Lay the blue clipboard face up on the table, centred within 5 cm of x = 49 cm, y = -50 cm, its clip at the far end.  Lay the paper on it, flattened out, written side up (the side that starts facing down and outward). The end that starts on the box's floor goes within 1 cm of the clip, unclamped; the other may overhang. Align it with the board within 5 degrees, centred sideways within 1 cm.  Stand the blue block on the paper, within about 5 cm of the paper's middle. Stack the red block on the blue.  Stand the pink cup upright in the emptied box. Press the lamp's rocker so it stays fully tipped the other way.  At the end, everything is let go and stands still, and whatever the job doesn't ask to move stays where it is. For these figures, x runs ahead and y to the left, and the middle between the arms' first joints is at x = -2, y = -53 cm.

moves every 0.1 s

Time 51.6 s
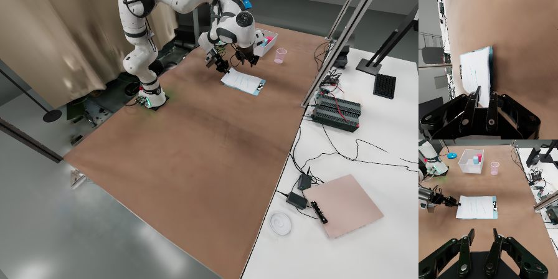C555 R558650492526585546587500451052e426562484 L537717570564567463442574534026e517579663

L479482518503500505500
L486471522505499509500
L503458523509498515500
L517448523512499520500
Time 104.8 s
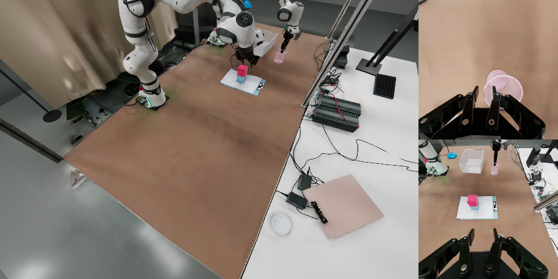C555 R558650492526585546587500451052e426562484 L668706636500600500443500418039e578579687

L499498500500500500460
L499498500500500500460
L499498501500500500463
L499498501501500500474
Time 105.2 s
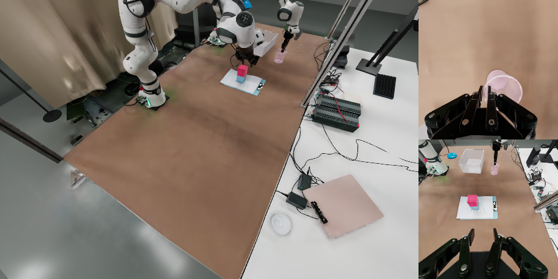C555 R558650492526585546587500451052e426562484 L668706636500600500443500418011e578579687

L499499501501500500484
L499500501501500500494
L498502502501500501495
L499502502501500501495
L499502502
L499502502
L499502502
L499502502
L499479502
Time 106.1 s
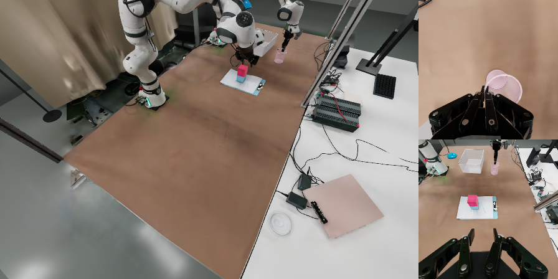C555 R558650492526585546587500451052e426562484 L668705636500600500443500418005e577578688

L499456502
L501433501
L504415499
L504411501
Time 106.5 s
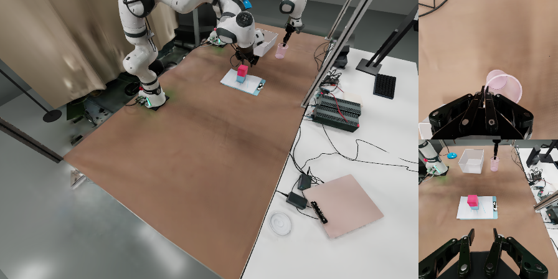C555 R558650492526585546587500451052e426562484 L666690637498600500443498418005e573573691

L502415503500499498495
L495438513501495498495
L490459522501490498495
L483479531502486498495
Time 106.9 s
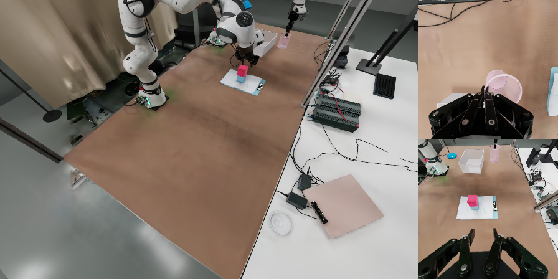C555 R558650492526585546587500451052e426562484 L665672640498600499446498416005e566567696

L477491537502483498495
L472496540502481498495
L472495540501481497495
L473494539500481496495
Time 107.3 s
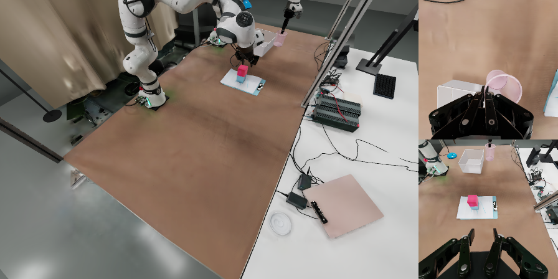C555 R558650492526585546587500451052e426562484 L657673652495600501461499408005e560563702

L474493539500481495495
L475493539500480495495
L476493539500480494495
L476493539500480494495
